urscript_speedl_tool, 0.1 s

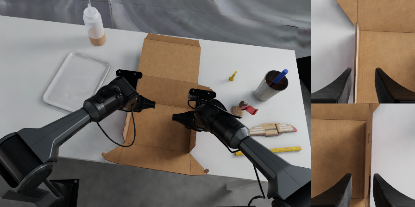R 166 736 267, 3 97 25, 99 0 -13, 25. L -47 729 326, 5 96 28, 99 -1 -13, 29. Camera 851, 4 91 41, 100 -5 0

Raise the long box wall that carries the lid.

speedl(in_tool([0.134, 0.004, 0.015, 0.48, 0.07, 0.12]), a=5) # right
rq_move(172) # right
speedl(in_tool([0.038, 0.136, -0.049, -0.15, 0.36, 0.31]), a=5) # left
rq_move(119) # left
